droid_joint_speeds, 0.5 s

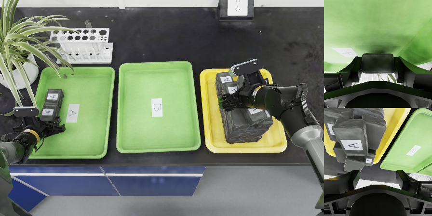R joints 12 88 -70 8 43 -13, 388 -197 221, 56 21 -80, -35 94 0, 80. L joints 28 109 -38 45 -28 -24, 386 418 35, 75 1 -66, -3 100 -1, 53. Camera -25 6 896, 48 1 -88, 2 -100 -1

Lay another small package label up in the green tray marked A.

[0.00, 0.00, 0.00, 0.00, 0.00, -0.01, 0.06, -0.09, 0.14, -0.25, 0.01, 0.11, -0.11, 0.85]
